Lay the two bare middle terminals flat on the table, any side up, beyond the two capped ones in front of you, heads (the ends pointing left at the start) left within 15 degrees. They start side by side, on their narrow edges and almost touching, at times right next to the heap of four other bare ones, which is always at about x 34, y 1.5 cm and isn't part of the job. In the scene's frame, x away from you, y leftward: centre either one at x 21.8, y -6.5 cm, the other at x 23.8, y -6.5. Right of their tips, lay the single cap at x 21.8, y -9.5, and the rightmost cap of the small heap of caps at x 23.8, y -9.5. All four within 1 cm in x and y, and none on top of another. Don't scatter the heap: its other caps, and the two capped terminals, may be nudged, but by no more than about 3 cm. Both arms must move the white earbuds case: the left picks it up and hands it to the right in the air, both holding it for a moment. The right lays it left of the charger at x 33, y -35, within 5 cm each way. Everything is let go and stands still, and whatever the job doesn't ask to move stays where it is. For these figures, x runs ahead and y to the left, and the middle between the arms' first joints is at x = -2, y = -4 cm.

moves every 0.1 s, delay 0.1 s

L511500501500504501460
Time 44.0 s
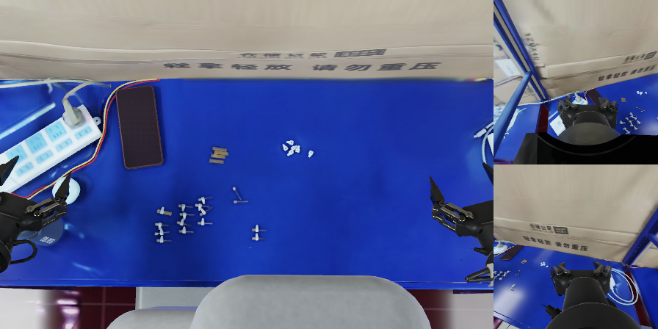C579 R590774306481557580597498524090e602708157 L424773312523555580596501471089e420734165

L522500502501507502460
L538502504501513504460
L548506506501516505465e465490512
L552511508502518505476e460493520
L551518506501518505488
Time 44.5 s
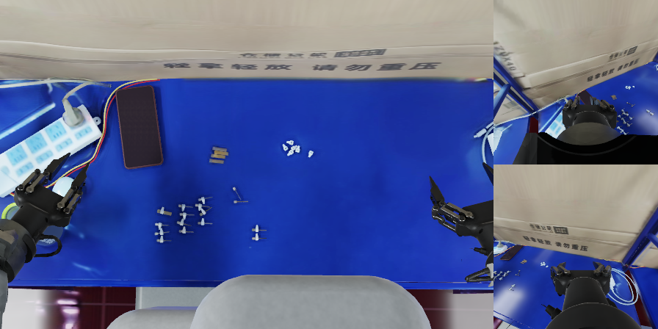C579 R590774306481557580597498524090e602708157 L441775314535556576588508454031e410732170

L549520508501518505500
L550520508502518505500
L549520508502518505500
L549521508501518505500
L549521509501518505500
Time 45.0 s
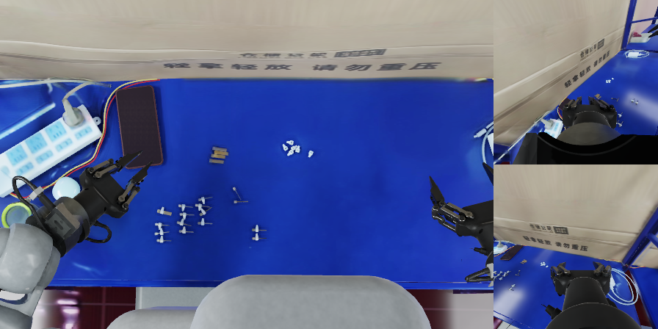C579 R590774306481557580597498524090e602708157 L467785317552558563567518428024e395736189

L549521508501518505500
L549520508502517505500e492521555
L549520508502517505500
L548521508501518506500
L548521509501518506500
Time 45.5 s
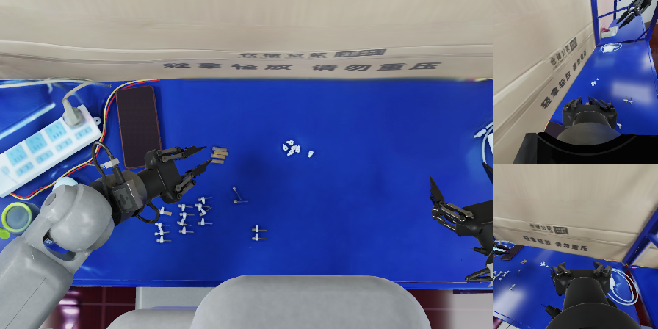C579 R590774306481557580597498524090e602708157 L493795320564562546539526412024e391747215

L546520509501517505500
L544519509501516505500
L533515507501512504500e523518531
L523510505501508502500e519513520
L511506503500504501500
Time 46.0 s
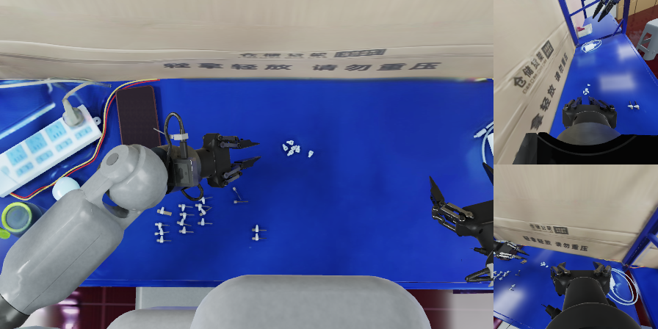C579 R590774306481557580597498524090e602708157 L514804322569566529512530405024e401758237

L503502502
hold
hold
hold
L504500499e501500503
L515498498498502498500e503500513
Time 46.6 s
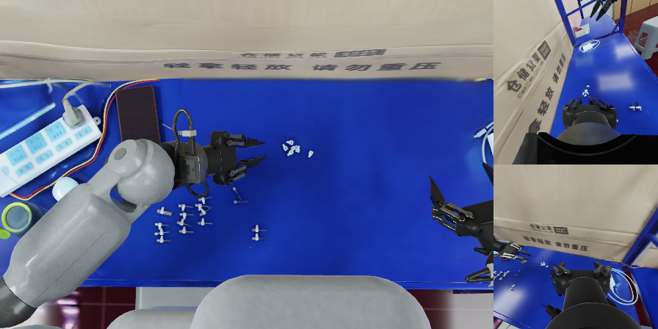C579 R590774306481557580597498524090e602708157 L516805323569567528509530405024e403759239

L530496496496505496500e505500526
L540496495495507496500e507498540
L545497492494509497500e509493550
L544500489493511499500e510488558
L538505489492511502500e511480563
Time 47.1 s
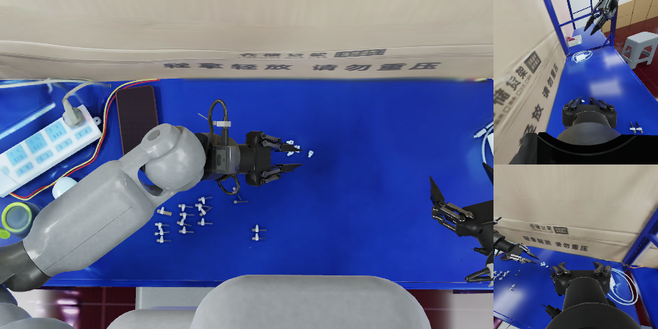C579 R590774306481557580597498524090e602708157 L534802318576564512499520402024e407756257

L527511491492510506500e512472566
L513516497494509510500e512465565
L499521504495507513500e512458561
L487523513496505515500e512454555
L476522521498502517500e512452547
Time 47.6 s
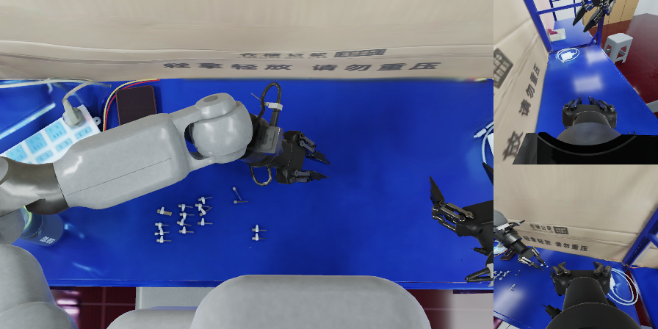C579 R590774306481557580597498524090e602708157 L544809314566574491481505402024e413741288

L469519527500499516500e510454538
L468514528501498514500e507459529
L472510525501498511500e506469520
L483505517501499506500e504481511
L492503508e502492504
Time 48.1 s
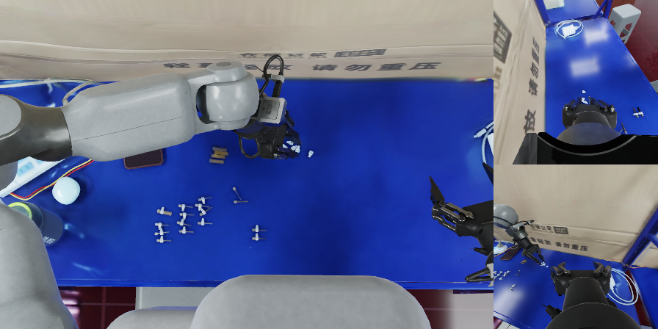C579 R590774306481557580597498524090e602708157 L531816325548587491482500402024e418721304

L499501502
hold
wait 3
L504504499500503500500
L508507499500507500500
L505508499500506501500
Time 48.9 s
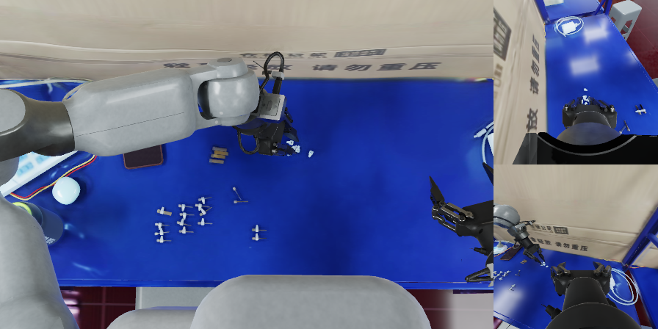C579 R590774306481557580597498524090e602708157 L532818326547588490479500402024e420719306

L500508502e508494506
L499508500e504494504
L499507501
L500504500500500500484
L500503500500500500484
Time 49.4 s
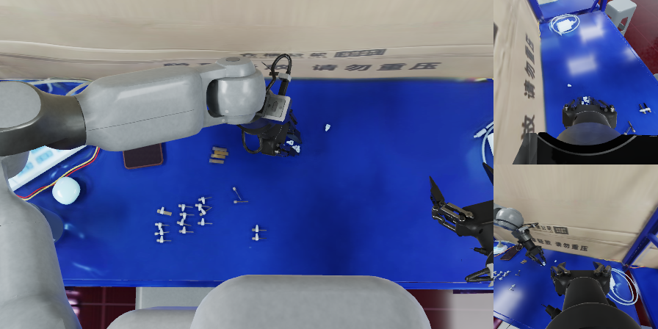C579 R590774306481557580597498524090e602708157 L533821326546588488475500403021e423718308

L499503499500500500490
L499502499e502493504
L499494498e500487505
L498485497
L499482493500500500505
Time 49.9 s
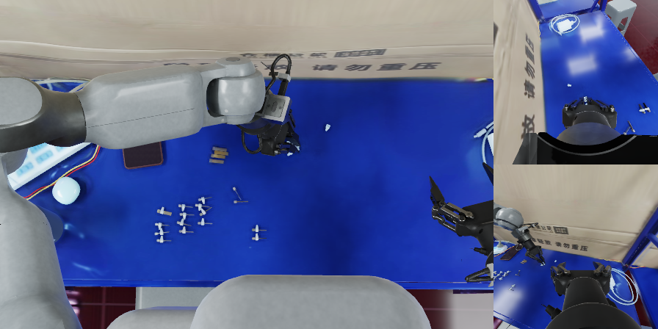C579 R590774306481557580597498524090e602708157 L532820326545588488475500403011e423716309

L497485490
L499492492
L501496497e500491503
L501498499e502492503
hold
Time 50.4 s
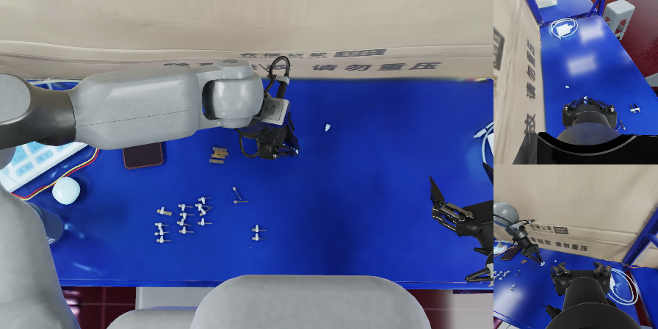C579 R590774306481557580597498524090e602708157 L531815323545588488475500403011e421712310

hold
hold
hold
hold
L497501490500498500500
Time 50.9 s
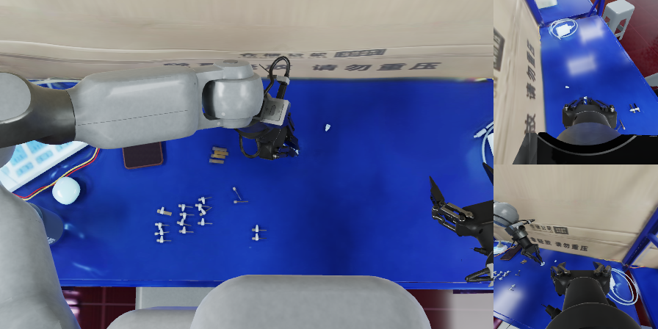C579 R590774306481557580597498524090e602708157 L532815323545588488475500403011e421712309

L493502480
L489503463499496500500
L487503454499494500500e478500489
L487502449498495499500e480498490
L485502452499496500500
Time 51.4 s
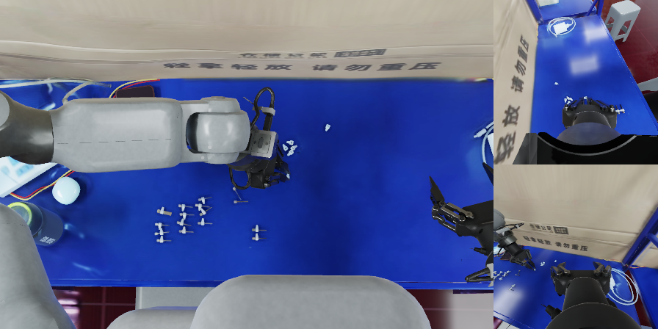C579 R590774306481557580597498524090e602708157 L527816312546588492483500401011e414713306

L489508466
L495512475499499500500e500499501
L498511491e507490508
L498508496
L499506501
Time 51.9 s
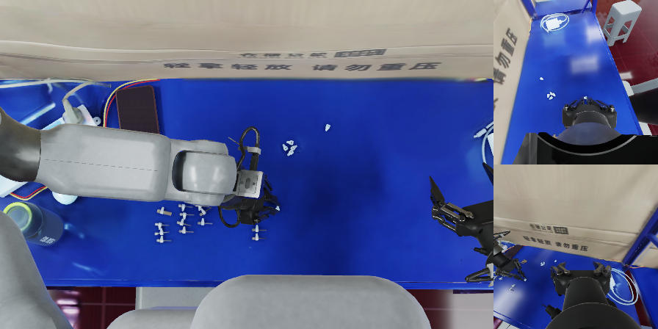C579 R590774306481557580597498524090e602708157 L523820297547588494487500401011e410712304

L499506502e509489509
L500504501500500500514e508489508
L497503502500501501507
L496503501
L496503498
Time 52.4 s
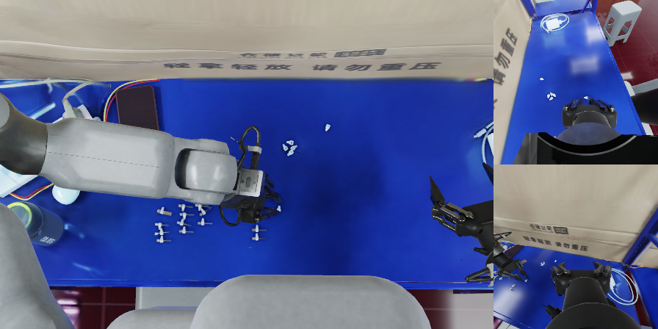C579 R590774306481557580597498524090e602708157 L523821298548588494487500401019e413709306

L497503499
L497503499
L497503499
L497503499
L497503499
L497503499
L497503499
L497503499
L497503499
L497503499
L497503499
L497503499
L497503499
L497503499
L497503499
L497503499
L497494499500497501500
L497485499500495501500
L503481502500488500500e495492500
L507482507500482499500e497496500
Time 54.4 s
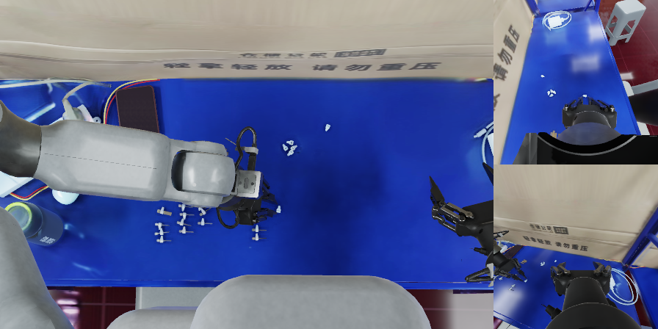C579 R590774306481557580597498524090e602708157 L521819298546589497494499400018e411709306

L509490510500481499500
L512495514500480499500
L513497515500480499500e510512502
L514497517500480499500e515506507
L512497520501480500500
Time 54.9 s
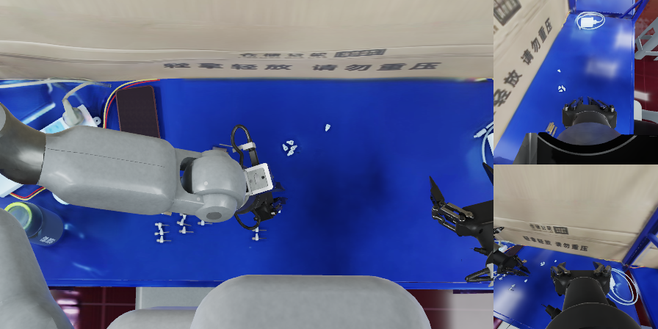C579 R590774306481557580597498524090e602708157 L525815305544589514531499405018e412713305

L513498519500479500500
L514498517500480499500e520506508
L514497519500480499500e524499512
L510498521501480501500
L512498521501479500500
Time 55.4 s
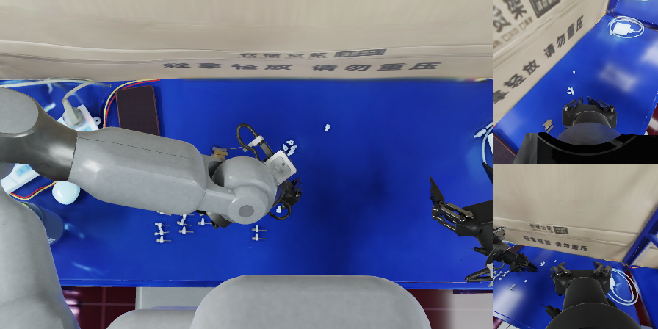C579 R590774306481557580597498524090e602708157 L530815314535589529564500423018e422718308

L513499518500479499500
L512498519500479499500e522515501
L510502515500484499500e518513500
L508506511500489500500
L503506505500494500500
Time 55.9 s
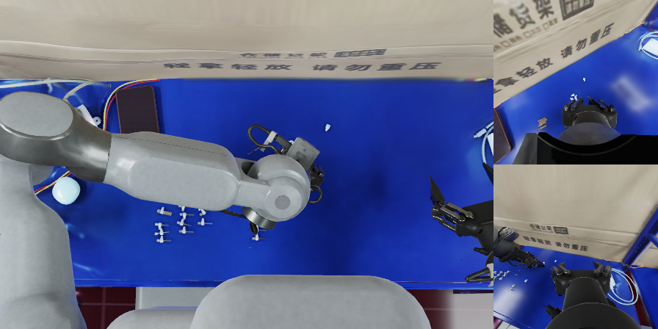C579 R590774306481557580597498524090e602708157 L534816322523589539586500448018e431725308

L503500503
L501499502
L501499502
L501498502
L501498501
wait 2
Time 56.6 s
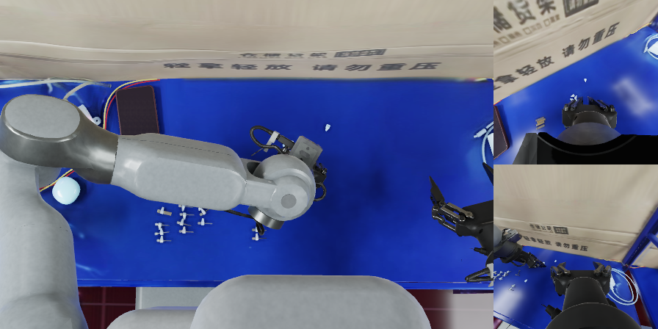C579 R590774306481557580597498524090e602708157 L535817323522589540587500451018e433727307

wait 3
L505500508
L510500516500498500500
L515500525500496500500
L517500528500495500500
L514500526500496501500
L511500521500497501500
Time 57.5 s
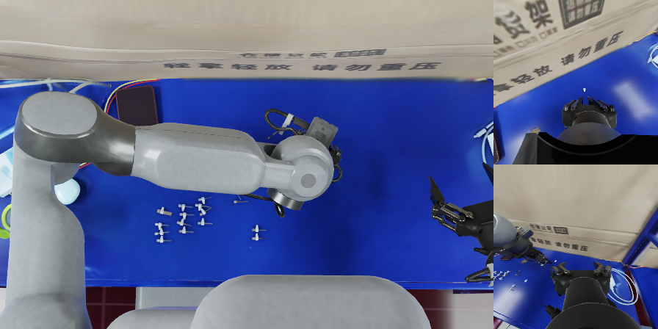C579 R590774306481557580597498524090e602708157 L542817332520589540590500456018e439727308

L505500512e505506498
L501500504e500506496
hold
hold
hold
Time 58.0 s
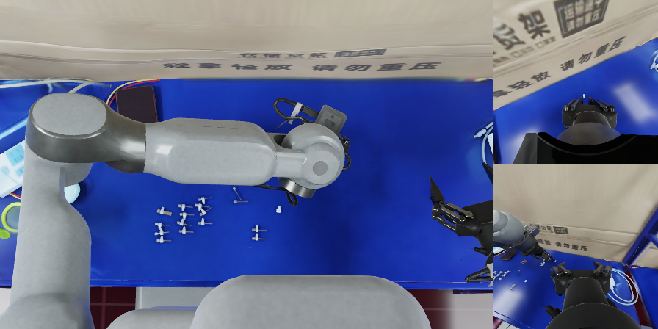C579 R590774306481557580597498524090e602708157 L544817336519589541591500457018e442729308

L500504505500498500500
L501508508500497500500
L502508505
L502507502
L502507500e501510494
L501508499e501511493
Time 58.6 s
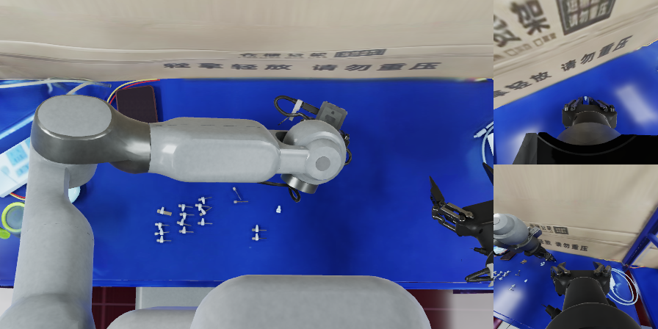C579 R590774306481557580597498524090e602708157 L544820338518589542592500460018e444730308

L501505499500499500487
L500502501500499500487
L500502500500500500493
hold
L500493499
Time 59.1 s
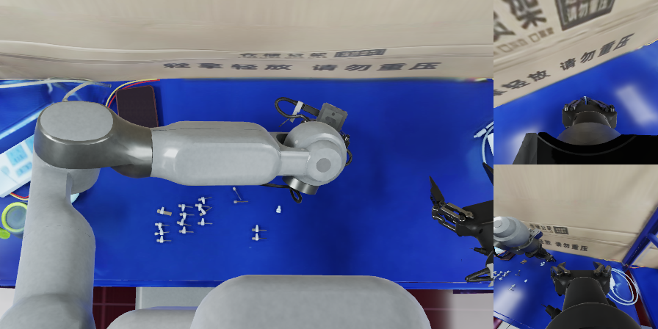C579 R590774306481557580597498524090e602708157 L544821338518589542592500460006e444732306

L500484498e496500500
L498482495500500499505e493499499
L497486489
L498493492
L501495497
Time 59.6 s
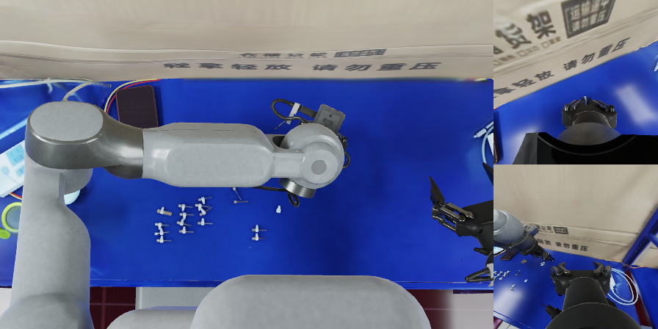C579 R590774306481557580597498524090e602708157 L543816336518589542592500460006e441732306

L501498500
hold
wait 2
L495499490500505500500
L490500480500511500500
L484502467500517500500
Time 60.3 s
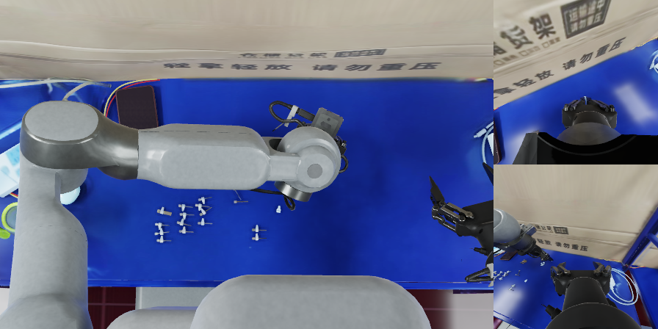C579 R590774306481557580597498524090e602708157 L542815333520589541590500456006e438731306

L482501459500521500500
L480501455500523501500
L480500456500522500500e474473504
L480501456499522500500e477468506
L478501458500522501500
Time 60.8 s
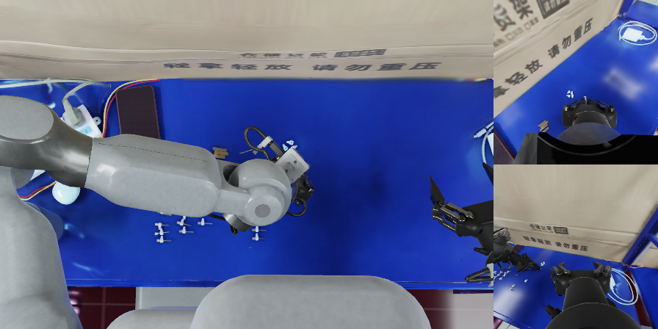C579 R590774306481557580597498524090e602708157 L534816316533589532571500429006e425724306

L477502456500522501500
L478502455499522500500e488468506
L483506466499516500500e499470510
L486509478500512501500
L493511487500506501500
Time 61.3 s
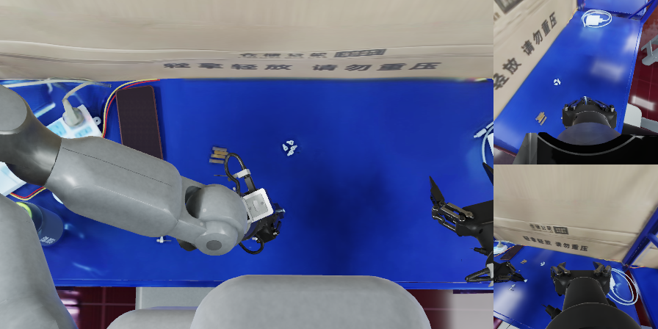C579 R590774306481557580597498524090e602708157 L523817295543589518539500408006e417710309

L496510495
L499508498e512493507
L499507499e513490509
L498504502500501501514
L498503500500500501506
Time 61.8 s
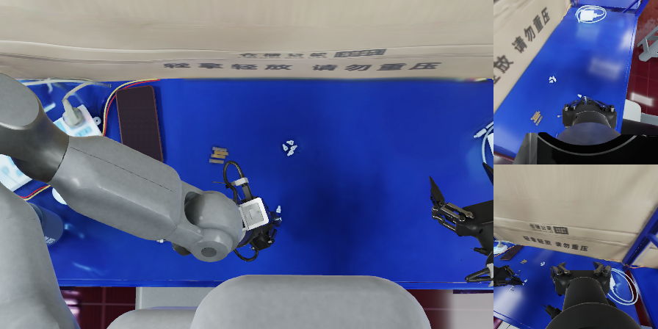C579 R590774306481557580597498524090e602708157 L522821293543589516536500407007e421708311

hold
hold
L499501498
L499501498
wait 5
L500491499499504500500
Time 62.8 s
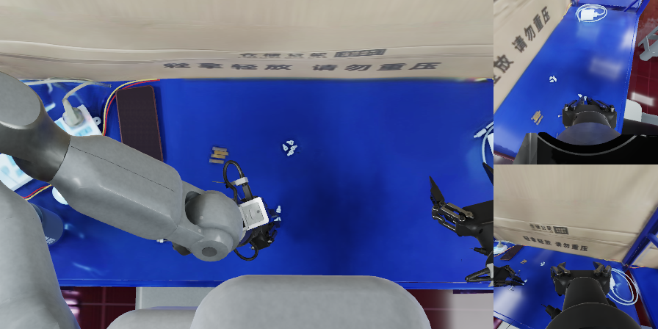C579 R590774306481557580597498524090e602708157 L522821294542589517536501407012e421706311

L500482499499507500500
L499480506502514500500
L497483507502520500500e511454511
L490491512502522501500e514451510
L486497518502522501500
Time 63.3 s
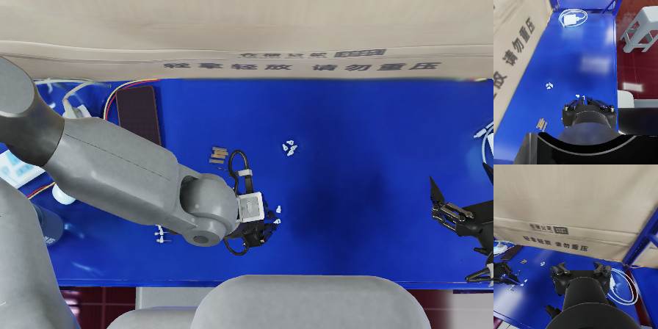C579 R590774306481557580597498524090e602708157 L521815292544589504512499401012e423694314

L484500519502521502500
L485499519502522502500
L485499519502522501500
L485499520502521501500
L484499518502522501500e503488500
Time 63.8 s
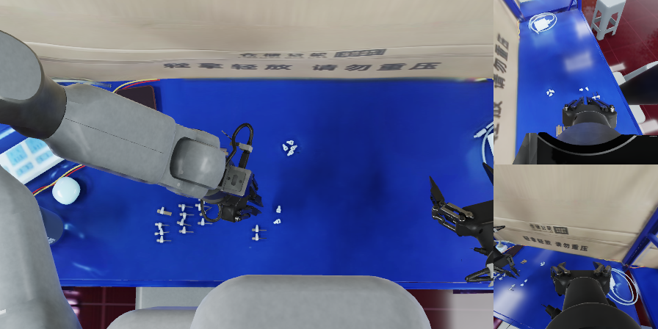C579 R590774306481557580597498524090e602708157 L513815297541590487470500405012e428679315

L485499518502522501500e501493499
L487499518502521501500
L487499518502522501500
L485499518501522501500e504498501
L485499518502521501500e499502500
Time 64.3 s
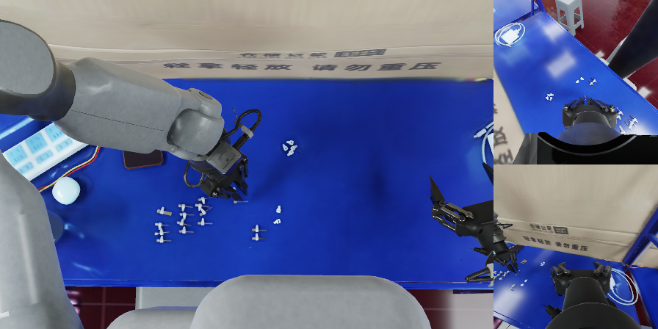C579 R590774306481557580597498524090e602708157 L505815302530591473433500426012e432674316

L491503515502516500500
L495506510501512500500
L497505506500506500500e498509501
L499501504e494507499
L502499503
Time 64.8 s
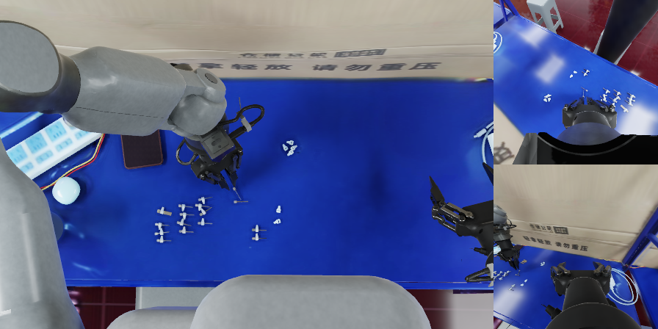C579 R590774306481557580597498524090e602708157 L501817306523592468418500442012e433676316

L502498503
L501498503
L501498503
L501499503
L501499502
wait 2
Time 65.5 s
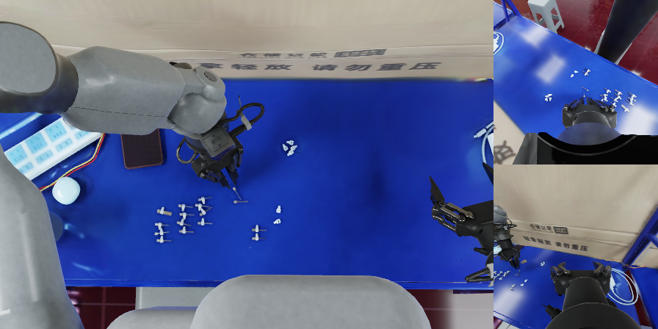C579 R590774306481557580597498524090e602708157 L501817306523592468419500442012e433677316

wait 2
L504503495500503500500
L508506491500505500500
L508508491500504500500
L504508495e492518500
L502508499e487521498
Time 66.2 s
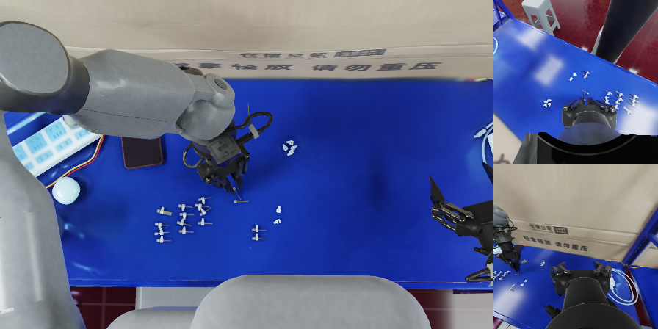C579 R590774306481557580597498524090e602708157 L503819304521592467415500447012e435679317

L502508499
L501505500500500500488
L500503500500500500488
L500502500500500500495e491511498
L500502500e489513497
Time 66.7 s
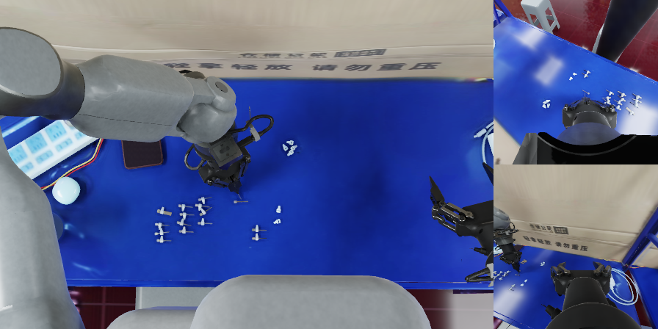C579 R590774306481557580597498524090e602708157 L503821303521592467415500447000e432684317

L501494499
L501485498
L504483495
L508486492
L505493493e493505498
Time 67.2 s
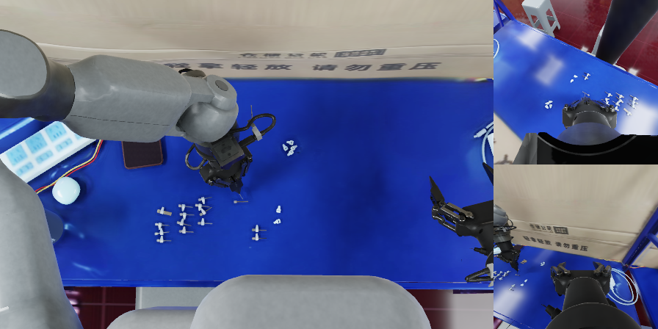C579 R590774306481557580597498524090e602708157 L504817302521592467416500447000e429683316

L502497497e493507498
hold
hold
hold
hold
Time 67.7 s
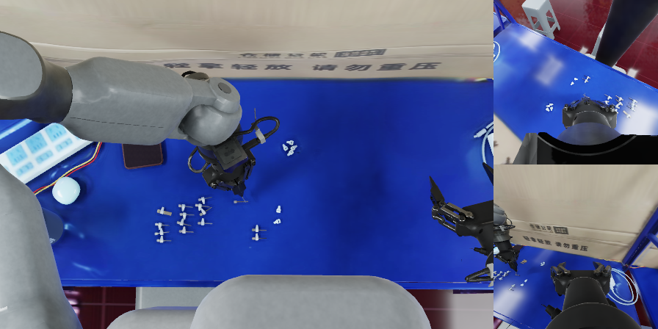C579 R590774306481557580597498524090e602708157 L505815301521592467415500447000e427684316

hold
hold
hold
L503501497500492500500
L505501495500484500500
L507500491499481499500
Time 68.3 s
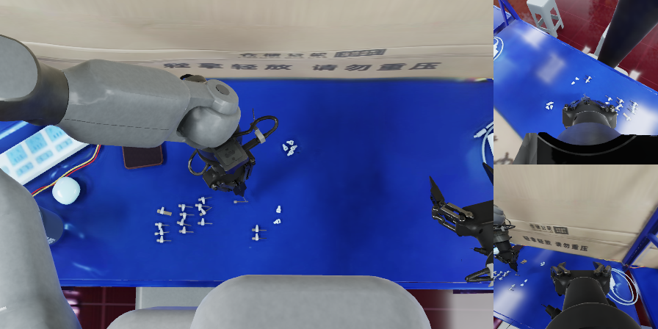C579 R590774306481557580597498524090e602708157 L506816301522592469418500443000e426685315

L508500490499480499500
L508500490499479500500
L508500490500479500500
L509500490500480499500
L509500488499480499500
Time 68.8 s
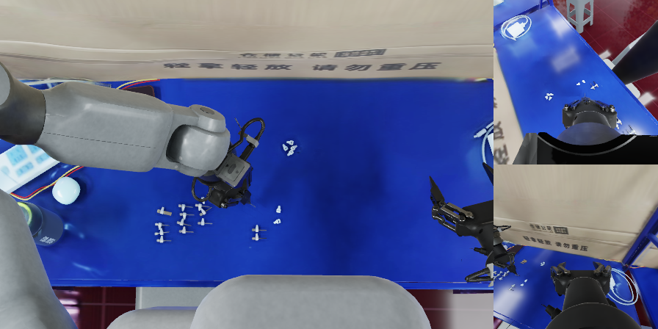C579 R590774306481557580597498524090e602708157 L509816298533592481449500414000e417691311

L509500489499479499500
L509499489500479499500
L508499489500480499500e494513495
L509500489499480499500e498511497
L505506492500484500500
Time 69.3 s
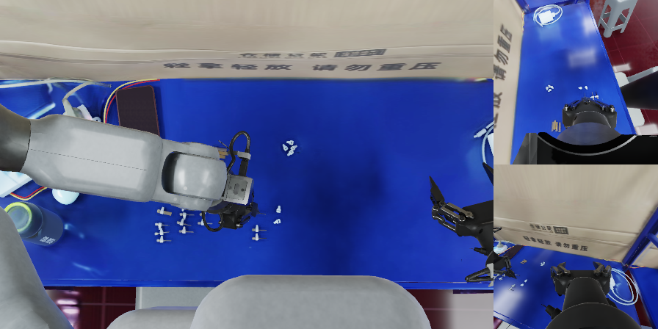C579 R590774306481557580597498524090e602708157 L513816295539592494483501401000e410700307

L505510492499488500500
L502510495499494500500e509501505
L501508500e514488511
L498507504
L498506503
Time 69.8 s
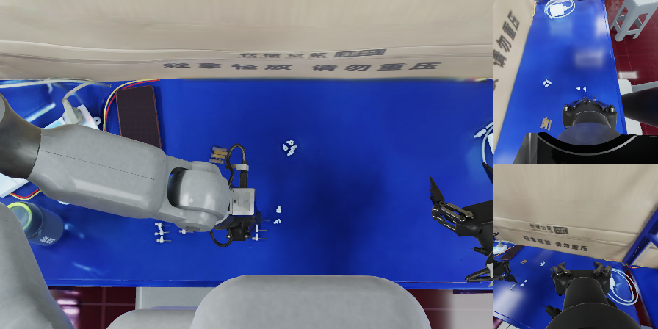C579 R590774306481557580597498524090e602708157 L515820292539592500501500400000e412704308

L500503502500499500514e509491507
L500502501500499500512e509490507
L499501503501500500509
L499501502
L499500502
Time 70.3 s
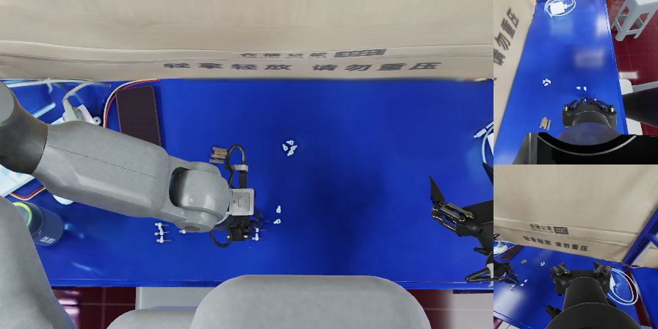C579 R590774306481557580597498524090e602708157 L515821292540592500501500400011e415702309

L499500503
hold
hold
hold
hold
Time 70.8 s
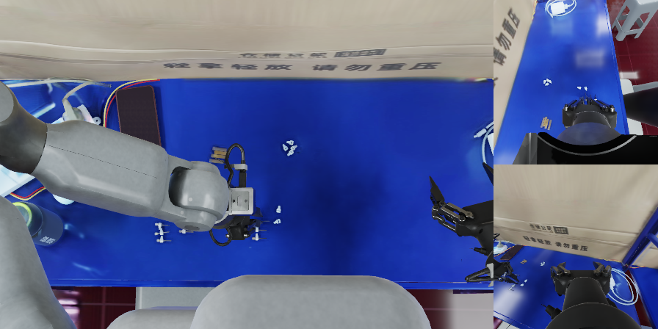C579 R590774306481557580597498524090e602708157 L514821293540592501501500400011e415701310

hold
L500492500
L500483500
L492481505500500502500e505469506
L483484511500499504500e506461507
L473492519501499505500
L469498519500499504500
